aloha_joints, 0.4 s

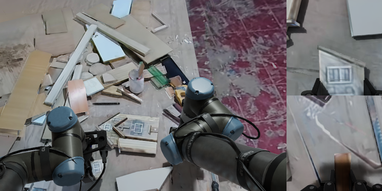R joints -58 -95 -127 -48 92 45, 431 -156 60, 0 0 -100, -24 -97 0, 21. L joints -78 -81 -142 -47 83 94, 346 175 55, 1 -14 -99, -99 -15 1, 63. Camera -113 3 990, 64 -1 -77, -1 -100 0
[-1.360, -1.414, -2.481, -0.819, 1.456, 1.632, 0.72, -1.019, -1.663, -2.218, -0.841, 1.602, 0.790, 0.24]

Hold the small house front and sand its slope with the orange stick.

[-1.359, -1.460, -2.504, -0.751, 1.455, 1.632, 0.27, -1.018, -1.700, -2.236, -0.788, 1.601, 0.792, 0.00]
